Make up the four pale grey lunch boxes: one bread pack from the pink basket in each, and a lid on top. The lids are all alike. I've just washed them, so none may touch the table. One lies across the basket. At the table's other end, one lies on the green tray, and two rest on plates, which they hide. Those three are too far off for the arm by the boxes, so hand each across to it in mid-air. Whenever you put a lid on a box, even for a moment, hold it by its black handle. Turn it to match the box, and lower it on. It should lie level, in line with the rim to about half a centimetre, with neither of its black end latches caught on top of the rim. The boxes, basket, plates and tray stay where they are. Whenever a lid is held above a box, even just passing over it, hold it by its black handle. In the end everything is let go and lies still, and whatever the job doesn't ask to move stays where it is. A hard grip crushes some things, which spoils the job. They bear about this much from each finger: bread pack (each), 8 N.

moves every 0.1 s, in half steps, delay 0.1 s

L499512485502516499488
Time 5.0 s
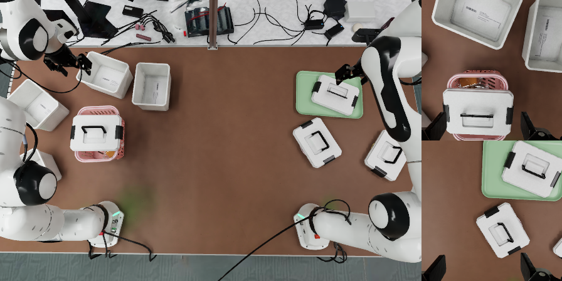C579 R627706341501600493600499499089e630655230 L367720357501599487600499505089e364659248

L497522470503530501488
L495532458504544500490
L493532445505550502500
L491530437507554501500
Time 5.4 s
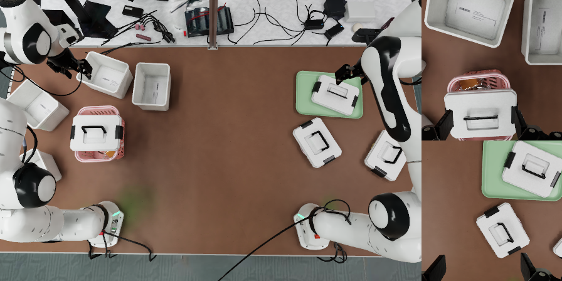C579 R627706341501600493600499499089e630655230 L367724355501599486600498492077e364658245

L490530431508556503500
L490530429508556503500
L490532429508556503500
L490534431509556500500
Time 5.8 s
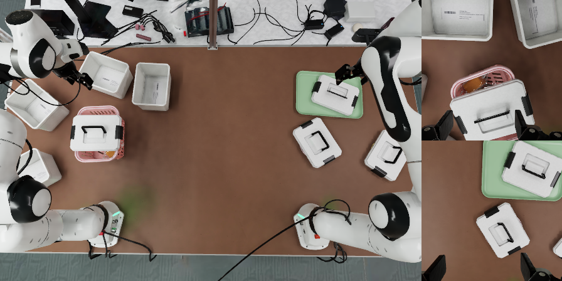C579 R627706341501600493600499499089e630655230 L366729348499599488594497466077e365655237

L490534431509556500500
L490534431509556500500
L489534432507556501500
L489534432507556501500
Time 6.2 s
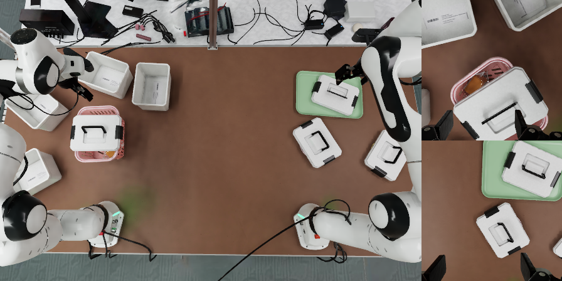C579 R627706341501600493600499499089e630655230 L366735340498600491582497442077e365652227

L489534432509556500500
L487538428509556500500
L487540424508556498500
L487540424506556499500
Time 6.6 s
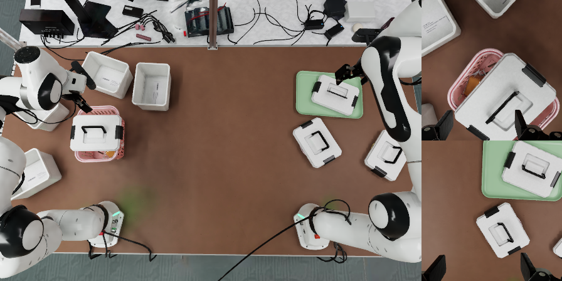C579 R627706341501600493600499499089e630655230 L365741332497600494563497423077e364651218

L490540425508556498500
L490538431508556498500
L491532437508552498500
L494522452506540499500
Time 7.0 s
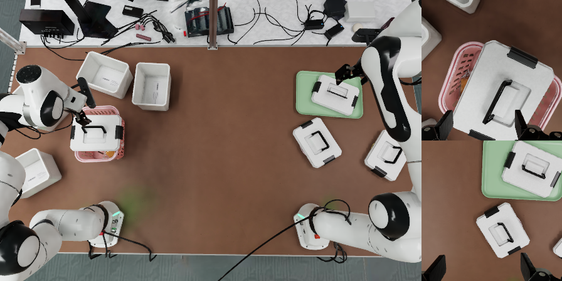C579 R627706341501600493600499499089e630655230 L363748323498600496541497409077e363651209

L493516459506538499500
L495512467504536500500
L494512470504534500500
L495508476504528500500
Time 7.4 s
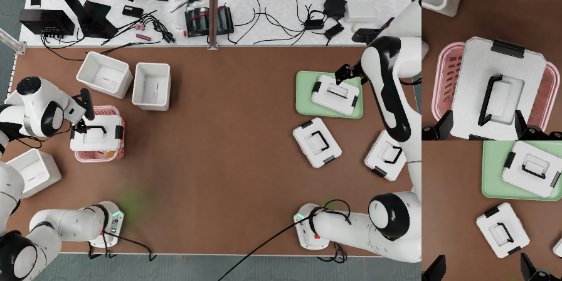C579 R627706341501600493600499499089e630655230 L363751318499600497524497403077e362651203

L496508478504526500500
L497506479504526500500
L497508479504528500500
L495508480504530500500
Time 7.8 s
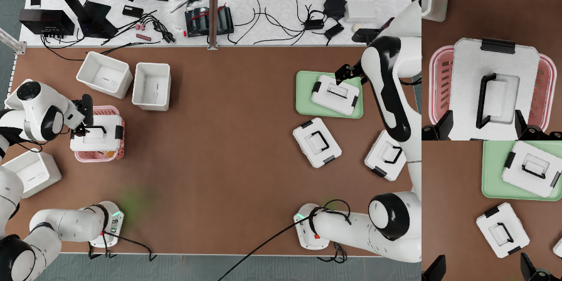C579 R627706341501600493600499499089e630655230 L363753315500600497512497401077e361652201

L494504483504522500500
L496500487505516502500
L496496491505510502500
L497494495505508502500
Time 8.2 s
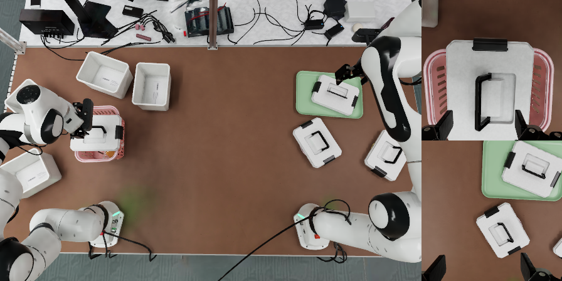C579 R627706341501600493600499499089e630655230 L363755314501600498503498400077e361652199

L497494495504506503500
L497496495504504503500
L498496496
hold
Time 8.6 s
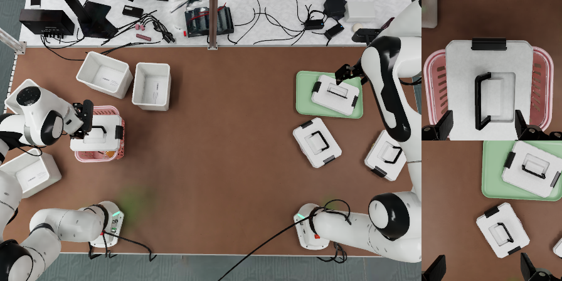C579 R627706341501600493600499499089e630655230 L362754313500600499501499400077e360652198

hold
hold
hold
hold
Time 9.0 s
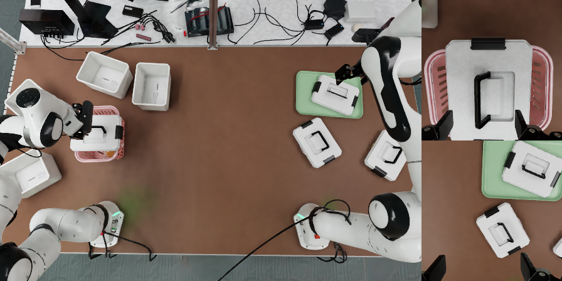C579 R627706341501600493600499499089e630655230 L362754313500600500501500400077e360652196

hold
L500524500
L500546500
L500568500
L500578500
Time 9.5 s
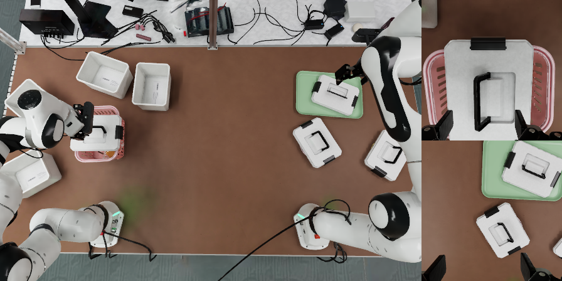C579 R627706341501600493600499499089e630655230 L362757312500600501501501400077e360652197

L501564502
L500558504
L498550505
L498546505
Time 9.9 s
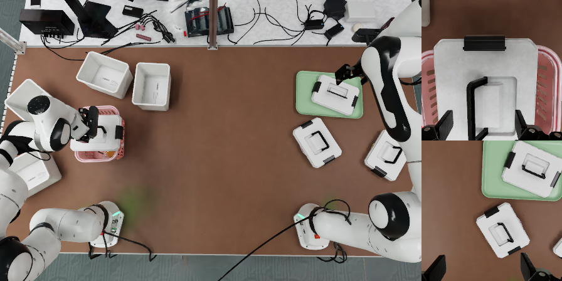C579 R627706341501600493600499499089e630655230 L363766312500600501500501400077e360652200

L498534505
L498530505
L499526507
L498526505
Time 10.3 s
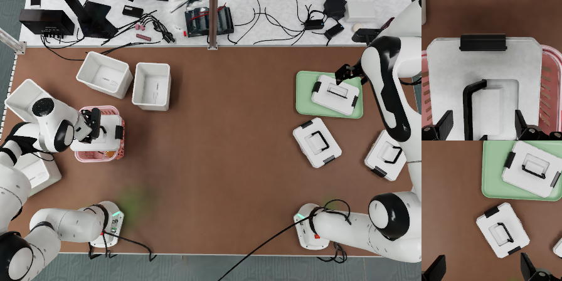C579 R627706341501600493600499499089e630655230 L363770312500600501500501400077e360651202

L498528505
L498528505
L498528505
L498524505
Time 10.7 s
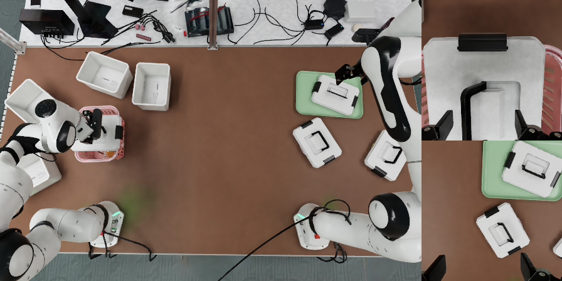C579 R627706341501600493600499499089e630655230 L363773312500600501500501400077e360651204

L496518506
L496512506
L496508506
L498508505
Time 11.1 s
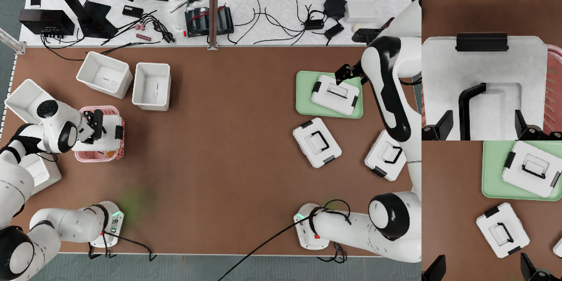C579 R627706341501600493600499499089e630655230 L363775312500600501500501400077e361651206

L498508505
L498506505
L498504505
L498500505
L498498505
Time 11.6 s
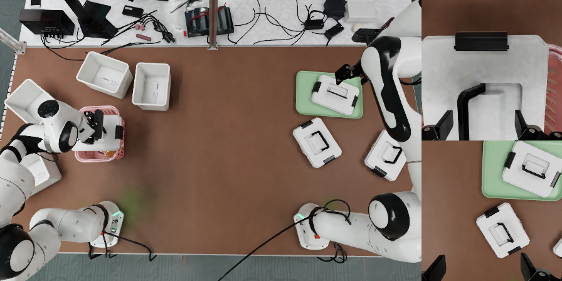C579 R627706341501600493600499499089e630655230 L363776312500600500500500400077e361651207

L500496504
L499496503
hold
hold
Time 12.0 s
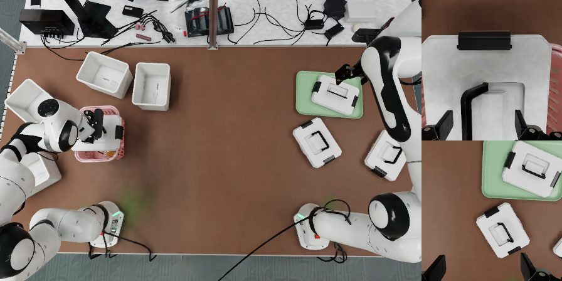C579 R627706341501600493600499499089e630655230 L362776313500600500500500400077e361651207

hold
hold
hold
hold
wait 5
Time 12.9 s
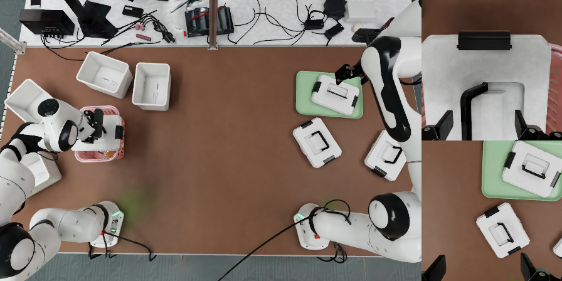C579 R627706341501600493600499499089e630655230 L362776312500600500501500400077e361651207

L500498500500500500460
L500498500500500500460
L500500500500500500460
L500500500500500500460
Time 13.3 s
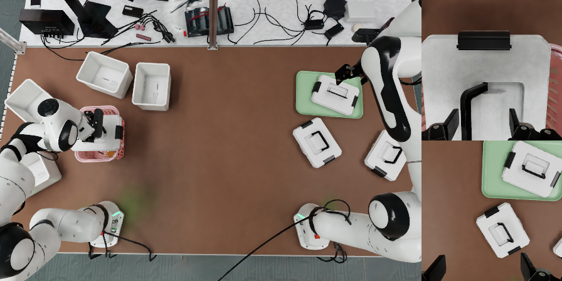C579 R627706341501600493600499499089e630655230 L362776312500600500501500400060e361651207

L500500500500500500460
L500500500500500500460
L502500499500500500464
L501502497500500500474
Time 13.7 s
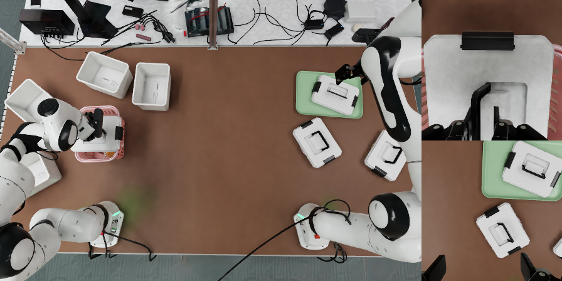C579 R627706341501600493600499499089e630655230 L362776313500600500501500400022e361651207

L502502499500500500483
L502500499500500500492
L502502499500500500492
L502502499500500500492
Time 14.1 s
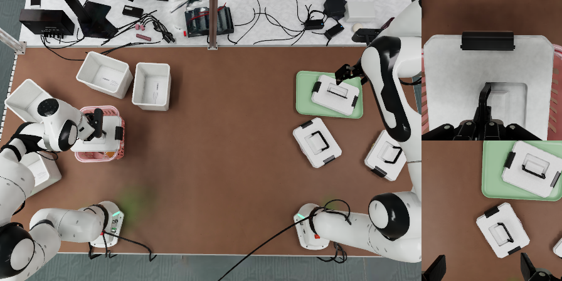C579 R627706341501600493600499499089e630655230 L362776313500600500501500400008e361651207

L502482499
L502462499
L500438509500502500492
L499416521
L496422546504508498492
L496440569504512498492
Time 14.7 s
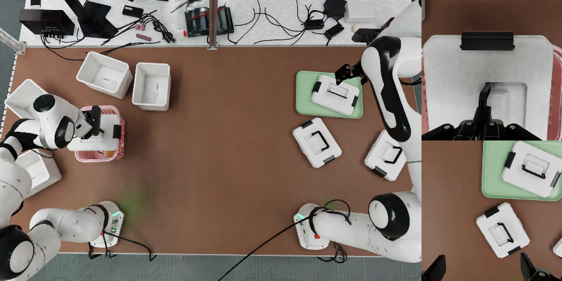C579 R627706341501600493600499499089e630655230 L362769314500600498501498400008e361651206

L493464586502516499492
L492484596499518498492
L492498605497518499492
L490506610496516497492
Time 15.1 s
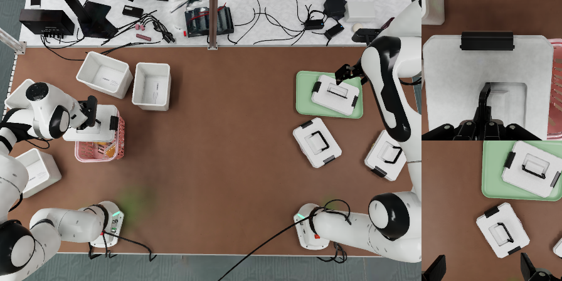C579 R627706341501600493600499499089e630655230 L360762324499600501497501400008e361651211

L492508611496516497492
L493510613497516495492
L493508613497516495492
L493508613497516495492
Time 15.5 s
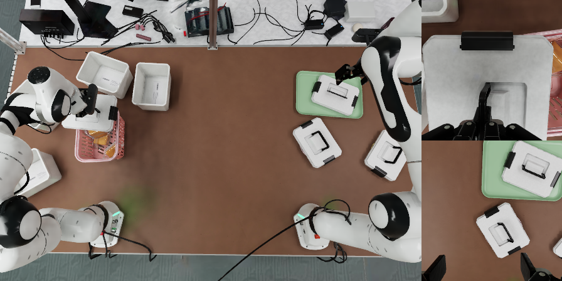C579 R627706341501600493600499499089e630655230 L359763336498600501492500400008e362652223

L493506613498516496492
L494506614498516496492
L494506614498516496492
L492506614499516494492
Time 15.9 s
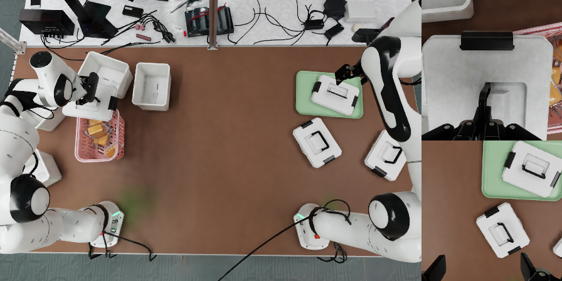C579 R627706341501600493600499499089e630655230 L357765352497600500486500401008e364655238

L490506614499516494492
L487506614499516494492
L485508614500516496492
L486510616500516496492
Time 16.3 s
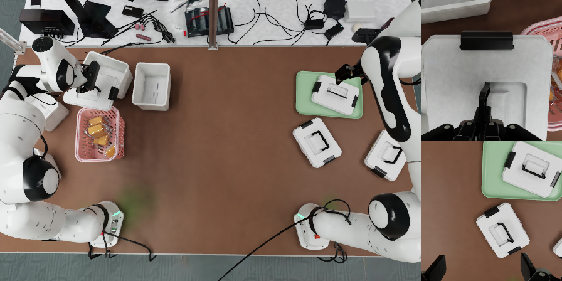C579 R627706341501600493600499499089e630655230 L356766366498600500480499402008e365661251

L486512616500516496492
L488516615499516494492
L493512589499514494492
L493514584501512493492
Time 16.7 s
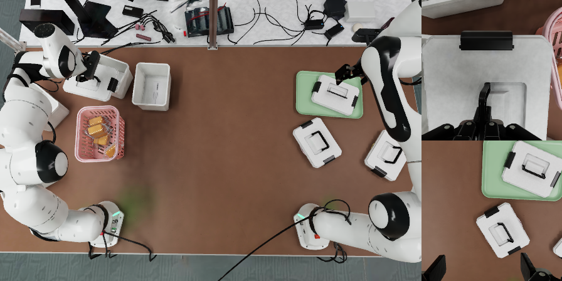C579 R627706341501600493600499499089e630655230 L354768380497600499475498403008e365669263

L494514579501512493492
L494512574501512493492
L498508559501512493492
L499510552501512493492
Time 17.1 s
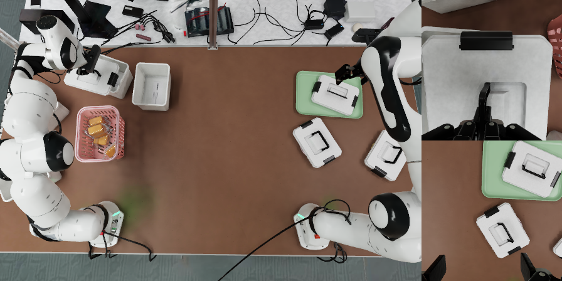C579 R627706341501600493600499499089e630655230 L353770388497600499473498404008e365676271

L499508547503510492492
L500508545503510492492
L500506540503510492492
L500506536503510492492
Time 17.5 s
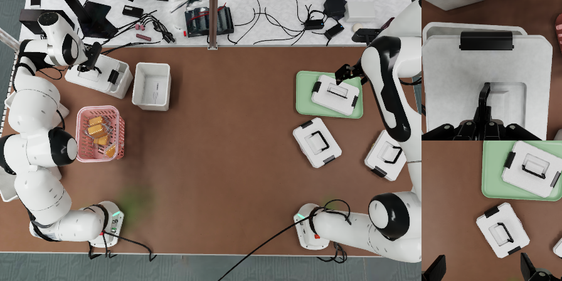C579 R627706341501600493600499499089e630655230 L352772393497600499470498404008e364680275

L500504536501510493492
L501504533502510495492
L501504533504508494492
L501502529504508494492
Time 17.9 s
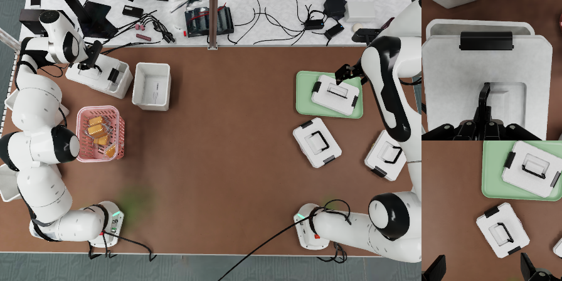C579 R627706341501600493600499499089e630655230 L352773396497600499469498405008e364684278

L500500522503508492492
L500498518501508493492
L501496515501506493492
L502494513503506492492
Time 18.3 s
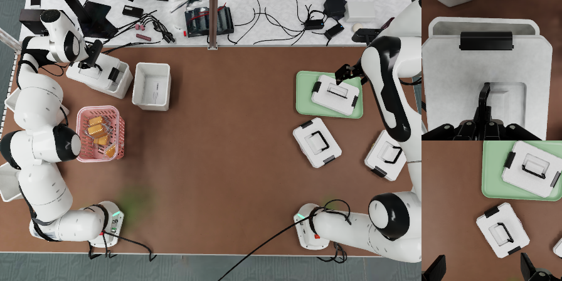C579 R627706341501600493600499499089e630655230 L352774397497600499468498405008e364685279

L502496513503506492492
L501496511502506495492
L499498507
L502500504
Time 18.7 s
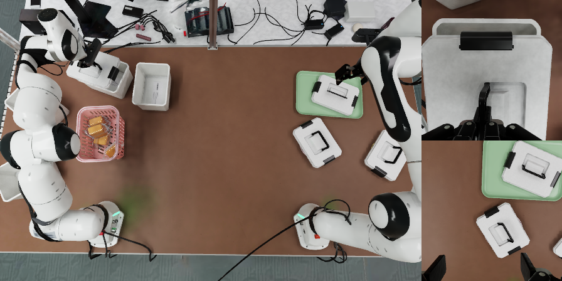C579 R627706341501600493600499499089e630655230 L352774399499600499467499406008e363686279

L504502500
L504500500
L502500499
hold
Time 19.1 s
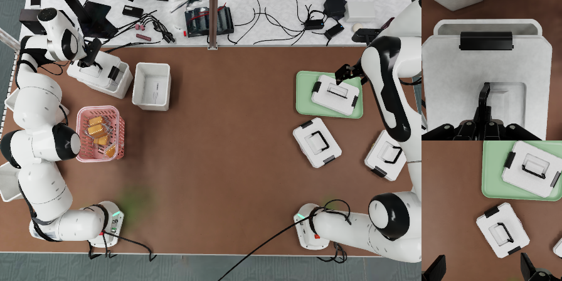C579 R627706341501600493600499499089e630655230 L352774399500600500465500406008e363687280

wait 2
L513504494
L527508491498500501492
L537510489496500502492
L542514486
L531512487497496504492
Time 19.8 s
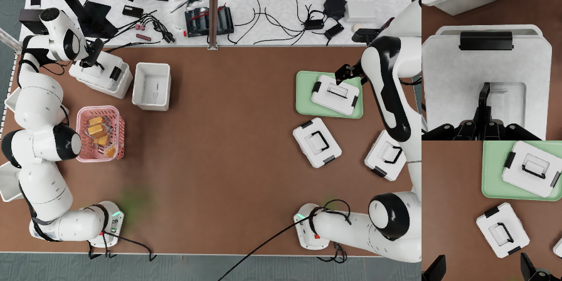C579 R627706341501600493600499499089e630655230 L355774399500600499464499407008e363687280

L522512487497496504492
L515512486497494504492
L507516488498494505492
L505520487498494505492
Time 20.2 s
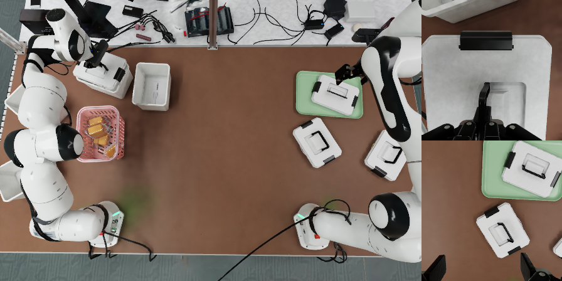C579 R627706341501600493600499499089e630655230 L359776398500600498463498407008e365687280

L501516488498494505492
L500518491500494504492
L499520494500496504492
L497522495500496504492
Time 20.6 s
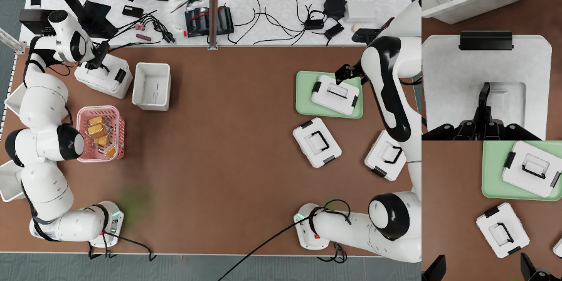C579 R627706341501600493600499499089e630655230 L360778398500600497464497407008e365688281

L497524495502496504492
L498518496503496505492
L496512497503496505492
L496506497503496505492
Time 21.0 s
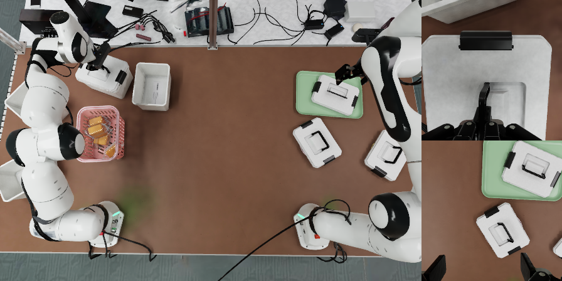C579 R627706341501600493600499499089e630655230 L360780397500600496464496407008e365689281

L497504499504496504492
L497504499504496504492
L497504499504496504492
L497504495502496504492
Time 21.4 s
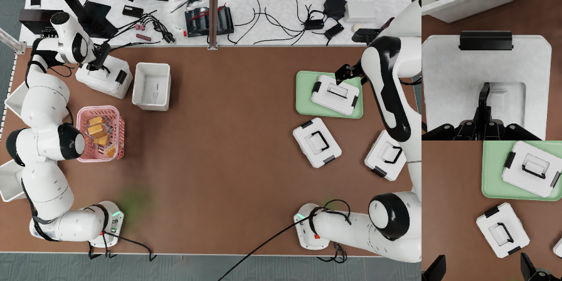C579 R627706341501600493600499499089e630655230 L360780398500600496464497407008e365689281

L498500492
L500496491
L500494491
L499494494
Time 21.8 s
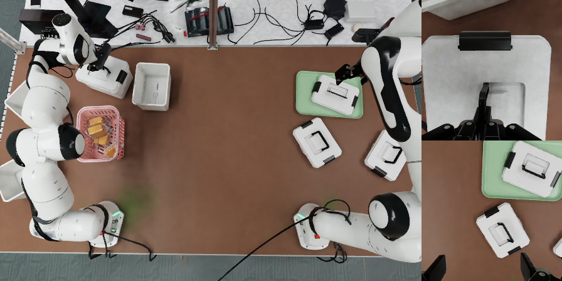C579 R627706341501600493600499499089e630655230 L359781398499600497465497406008e366688281

L498496496
hold
hold
hold
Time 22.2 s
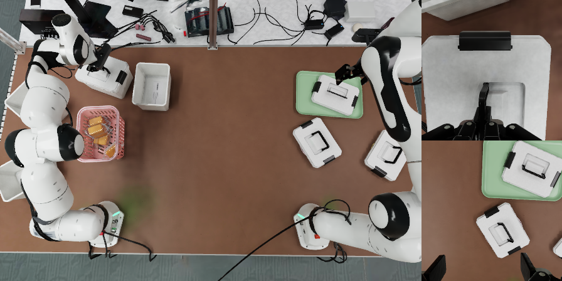C579 R627706341501600493600499499089e630655230 L359781397499600497466497406008e366687280

hold
L499500503500500500540
L499500503500500500540
L499500503500500500540
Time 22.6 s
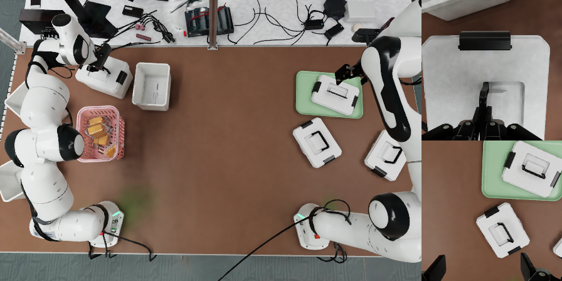C579 R627706341501600493600499499089e630655230 L359781397499600497466497406010e366687280

L499500503500500500540
L501476502500500500540
L501450502500500500536
L499434480500492500527
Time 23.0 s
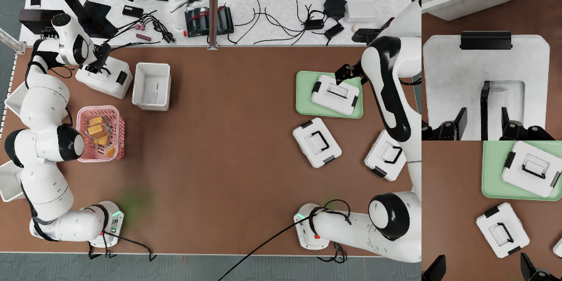C579 R627706341501600493600499499089e630655230 L359780397499600497465497406050e366686279

L500426455498486501519
L499438427497480499510
L500452402496476500500
L500468386496476500500
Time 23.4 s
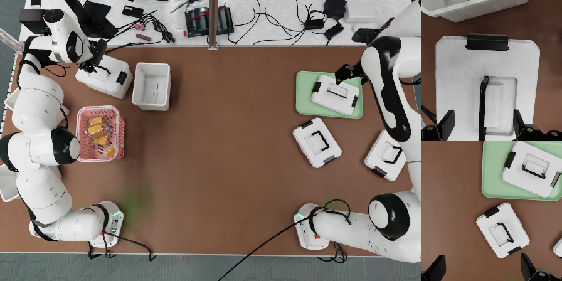C579 R627706341501600493600499499089e630655230 L359770394499600499472499404073e365680275

L500478382498476501500
L500486382500478500500
L500490379500478500500
L500492379500478500500
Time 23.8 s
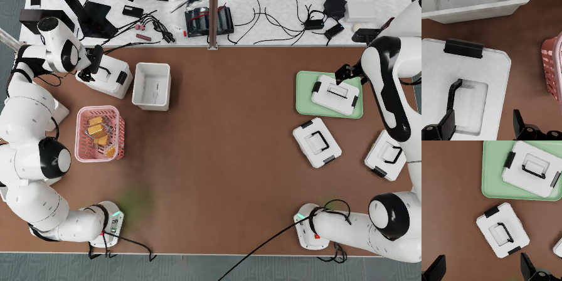C579 R627706341501600493600499499089e630655230 L359766380499600498483498401073e366669264

L499492380500476500500
L500490382502476499500
L499490385502476499500
L500490386502476499500
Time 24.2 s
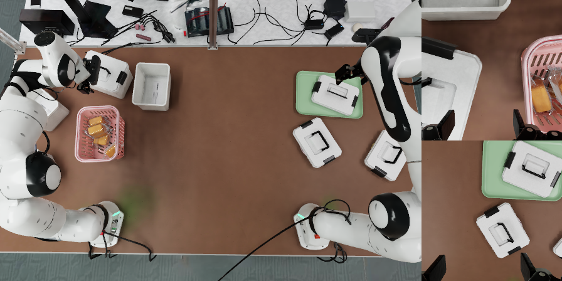C579 R627706341501600493600499499089e630655230 L359765365499600497495497400073e365661251

L499490389504476498500
L500488391504476500500
L500488391504476500500
L500488393504476500500
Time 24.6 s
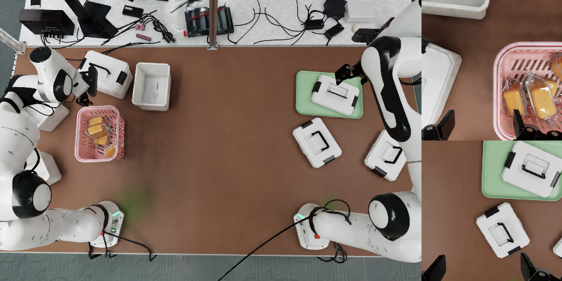C579 R627706341501600493600499499089e630655230 L358764349499600497506497400073e364655238

L501488394504476498500
L501490394504476498500
L500492397504478498500
L499494403504478500500
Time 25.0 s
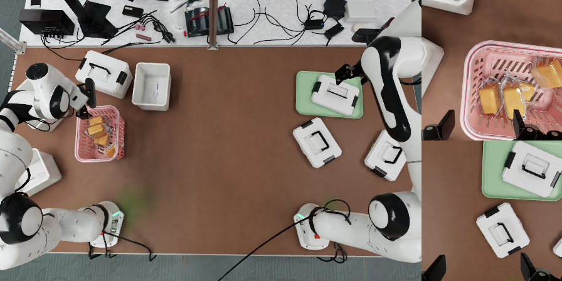C579 R627706341501600493600499499089e630655230 L358763336500600497517497401073e362652225

L498496414504480500500
L498498429504482500500
L497496454504486498500
L497498466504488498500
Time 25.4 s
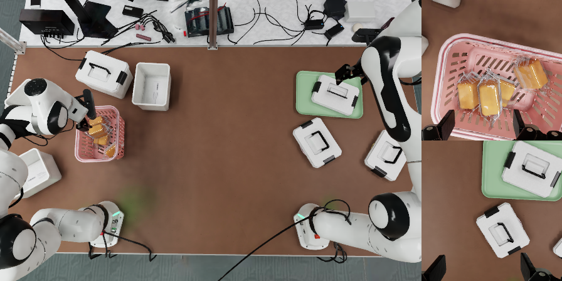C579 R627706341501600493600499499089e630655230 L359763322499600497527498404073e361651212

L496498473504488498500
L495500476504488500500
L494500479504490500500
L495498480504490500500
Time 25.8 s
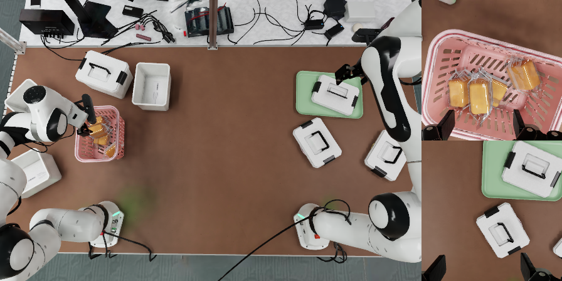C579 R627706341501600493600499499089e630655230 L359764317500600498531498405073e360651206

L494496483503492501500
L495496485503492501500
L496496487503492501500
L496496493502492499500
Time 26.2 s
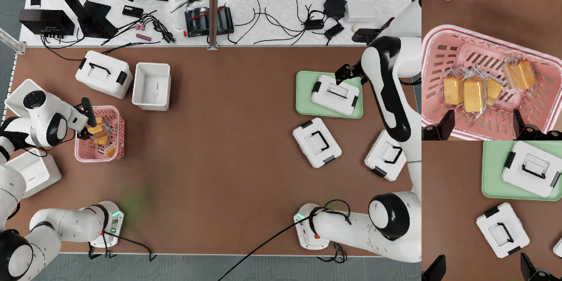C579 R627706341501600493600499499089e630655230 L359765313500600498534498406073e360651203

L495494498502494499500
L495492503
L496492506
L496492506
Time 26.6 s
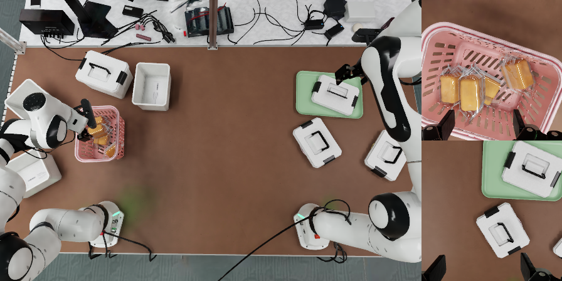C579 R627706341501600493600499499089e630655230 L358765312500600498536498407073e360652201

L496494506
L496494506
L498494505
L502496504
L502496504
